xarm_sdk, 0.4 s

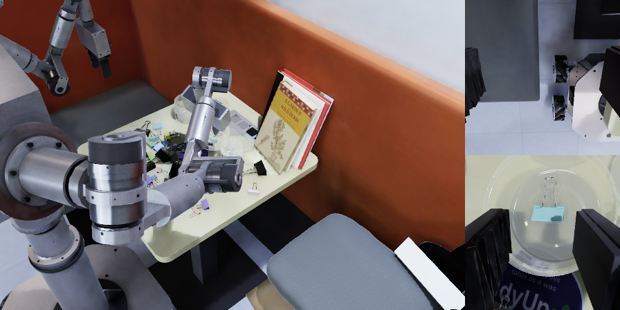R 499 22 82, 32 29 -90, 28 -94 -21, 38. L 346 438 157, 2 -2 -100, -1 -100 2, 72. Camera -107 -822 939, 46 56 -69, 77 -64 -1
right.set_servo_cartesian([498.5, 22.3, 82.2, -167.1, -22.3, 11.4])
right.set_gripper_position(452)
left.set_servo_cartesian([346.4, 438.1, 156.8, 178.8, -1.4, -0.3])
left.set_gripper_position(849)

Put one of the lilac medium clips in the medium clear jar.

right.set_servo_cartesian([498.8, 20.0, 98.5, -167.0, -22.4, 11.3])
right.set_gripper_position(545)
left.set_servo_cartesian([346.5, 438.3, 156.9, 178.8, -1.4, -0.3])
